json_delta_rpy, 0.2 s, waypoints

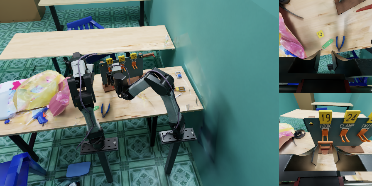R 408 118 178, 98 21 0, 21 -98 0, 50. L 320 284 159, 34 -6 -94, -22 -98 -1, 42. Camera -539 74 974, 69 -10 -72, -14 -99 0

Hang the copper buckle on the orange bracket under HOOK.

{"right": {"position": {"x": 8.9, "y": 2.0, "z": -0.5}, "rotation": {"roll": -0.2, "pitch": -0.5, "yaw": 0.6}, "grip": 0.42}, "left": {"rotation": {"roll": 0.3, "pitch": 0.1, "yaw": 0.3}}}
